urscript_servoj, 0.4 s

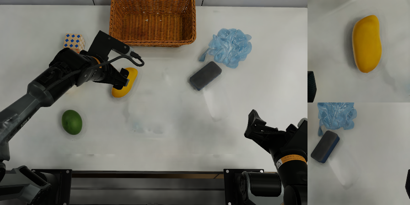R joints 0 15 -32 -1 59 21, 142 -307 265, 78 -6 -62, -27 -93 -26, 100. L joints -34 89 -64 5 47 -12, 310 105 192, 35 -17 -92, -45 -89 0, 92. Camera -10 -21 948, 29 0 -96, 0 -100 0
servoj([0.0005, 0.2675, -0.5643, -0.0261, 1.0326, 0.3745]) # right
rq_move(0) # right
servoj([-0.5948, 1.5605, -1.1152, 0.0877, 0.8193, -0.2151]) # left
rq_move(21) # left

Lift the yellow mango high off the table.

servoj([-0.0258, 0.3939, -0.6168, 0.1219, 1.0038, 0.4216]) # right
servoj([-0.6422, 1.6892, -1.1611, 0.0916, 0.7606, -0.2400]) # left
rq_move(25) # left
